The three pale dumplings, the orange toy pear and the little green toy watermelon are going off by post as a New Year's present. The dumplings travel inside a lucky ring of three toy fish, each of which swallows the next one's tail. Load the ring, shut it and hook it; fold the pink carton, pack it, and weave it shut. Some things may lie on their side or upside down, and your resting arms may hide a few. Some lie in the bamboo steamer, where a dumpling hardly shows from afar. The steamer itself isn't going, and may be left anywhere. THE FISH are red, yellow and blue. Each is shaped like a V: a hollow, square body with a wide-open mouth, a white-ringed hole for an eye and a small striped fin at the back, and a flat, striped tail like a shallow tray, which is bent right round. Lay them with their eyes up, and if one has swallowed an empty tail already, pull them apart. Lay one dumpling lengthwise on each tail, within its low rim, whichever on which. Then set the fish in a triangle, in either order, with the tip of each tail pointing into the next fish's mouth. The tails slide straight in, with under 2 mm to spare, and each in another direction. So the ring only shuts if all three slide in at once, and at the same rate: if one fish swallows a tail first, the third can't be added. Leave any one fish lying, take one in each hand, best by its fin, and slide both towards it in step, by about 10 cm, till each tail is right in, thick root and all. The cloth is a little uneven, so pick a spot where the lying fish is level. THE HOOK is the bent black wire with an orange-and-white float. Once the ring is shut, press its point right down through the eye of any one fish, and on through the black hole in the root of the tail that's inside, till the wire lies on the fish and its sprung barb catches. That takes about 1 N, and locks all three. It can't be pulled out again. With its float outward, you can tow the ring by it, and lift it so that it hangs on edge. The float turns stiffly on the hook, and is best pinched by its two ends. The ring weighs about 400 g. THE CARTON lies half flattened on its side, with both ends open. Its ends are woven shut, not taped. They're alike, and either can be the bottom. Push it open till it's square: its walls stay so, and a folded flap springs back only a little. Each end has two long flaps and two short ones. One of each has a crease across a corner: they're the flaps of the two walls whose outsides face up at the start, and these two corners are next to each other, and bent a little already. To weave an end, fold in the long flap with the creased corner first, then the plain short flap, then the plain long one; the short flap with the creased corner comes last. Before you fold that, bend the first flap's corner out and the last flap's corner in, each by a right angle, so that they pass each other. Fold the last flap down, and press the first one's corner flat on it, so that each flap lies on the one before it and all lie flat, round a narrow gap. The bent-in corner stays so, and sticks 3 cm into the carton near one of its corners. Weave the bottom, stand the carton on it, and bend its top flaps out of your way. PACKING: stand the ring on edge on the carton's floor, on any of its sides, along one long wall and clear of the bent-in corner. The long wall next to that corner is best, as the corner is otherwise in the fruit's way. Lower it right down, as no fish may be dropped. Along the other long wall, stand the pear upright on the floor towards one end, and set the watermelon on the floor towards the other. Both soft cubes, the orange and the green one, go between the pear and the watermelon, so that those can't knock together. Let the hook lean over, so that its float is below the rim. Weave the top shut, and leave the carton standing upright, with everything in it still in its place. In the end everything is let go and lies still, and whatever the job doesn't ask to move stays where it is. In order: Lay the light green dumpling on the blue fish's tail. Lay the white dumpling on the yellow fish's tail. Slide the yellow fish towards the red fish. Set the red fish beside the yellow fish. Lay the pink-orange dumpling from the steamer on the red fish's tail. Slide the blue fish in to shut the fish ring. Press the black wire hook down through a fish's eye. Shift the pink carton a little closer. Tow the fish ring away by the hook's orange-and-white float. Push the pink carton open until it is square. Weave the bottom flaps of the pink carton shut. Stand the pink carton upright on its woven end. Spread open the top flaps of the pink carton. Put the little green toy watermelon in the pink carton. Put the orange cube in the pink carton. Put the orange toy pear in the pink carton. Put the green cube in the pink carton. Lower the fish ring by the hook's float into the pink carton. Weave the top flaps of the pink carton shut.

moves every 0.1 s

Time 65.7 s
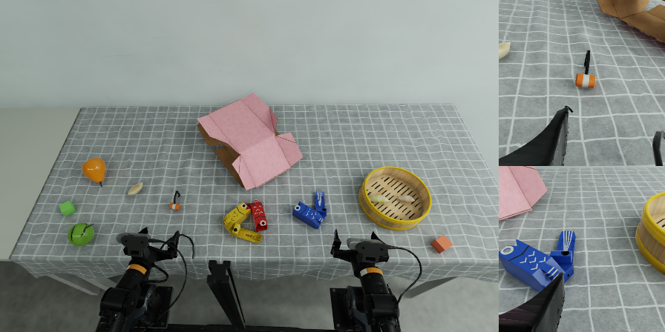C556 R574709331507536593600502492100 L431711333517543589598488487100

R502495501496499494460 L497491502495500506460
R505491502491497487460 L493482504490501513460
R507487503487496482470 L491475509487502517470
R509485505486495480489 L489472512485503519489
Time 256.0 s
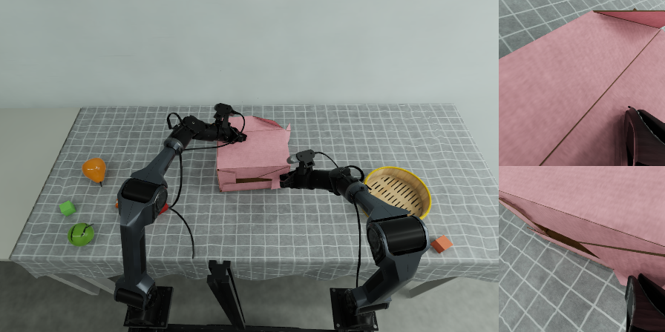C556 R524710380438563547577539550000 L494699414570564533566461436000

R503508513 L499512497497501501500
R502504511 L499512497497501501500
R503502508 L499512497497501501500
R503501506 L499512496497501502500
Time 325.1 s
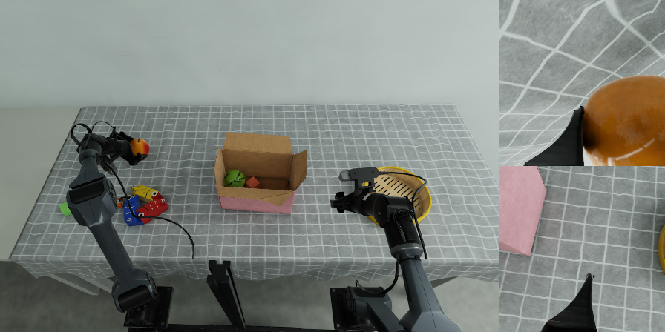C556 R569692349495582556600501507060 L391722422528577557437470572077

R507507497 L505506498495497488490
R503501500 L507507499494497485490
L508508499494497484490
L505508497495497488490
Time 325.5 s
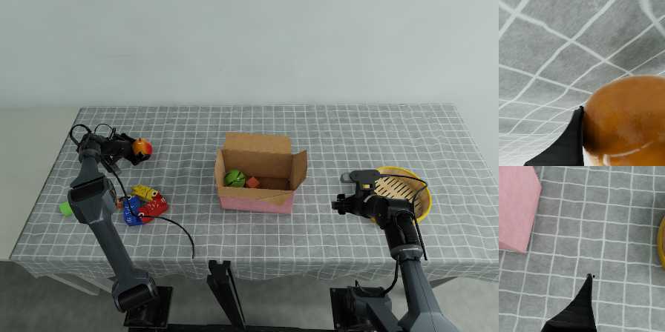C556 R570693348496583556600501505060 L394724422537576554433482572077

L503508497496498492490
L501507497498498494490
L500508498498498495490
L500508497498499495490
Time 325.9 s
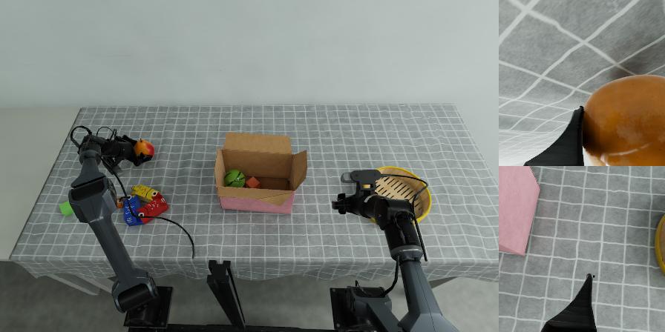C556 R570692349497582557600500505060 L395727422540575553431487571077

L500508497498499496490
L499505497498499497490
L498501497
L498500497
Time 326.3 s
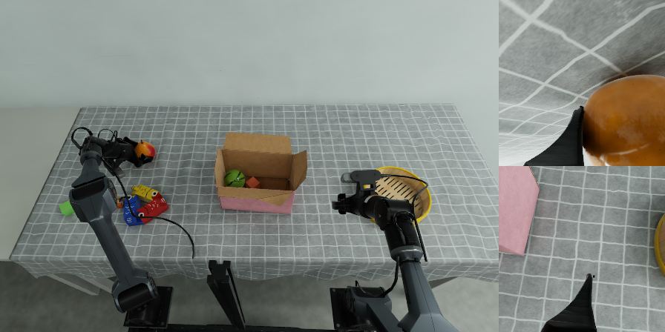C556 R571693349497582557600500505060 L395729422541575552430489571077

L498499497
L498499497
L499500497
L498500497
L498500496
L498500496
L498500497
L498500497
L498500497
L499500496
L499501496499500495490
L499502497499500492490
L499502497499500493523
L499501498500500495523
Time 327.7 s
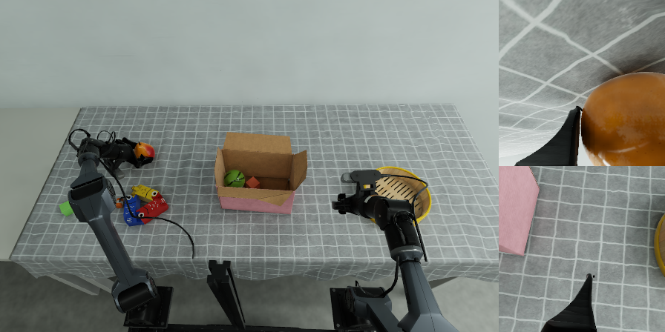C556 R571693349497582557600500505060 L395729422545573552429494570090

L500500498500500498515
hold
L500500498
L500500498
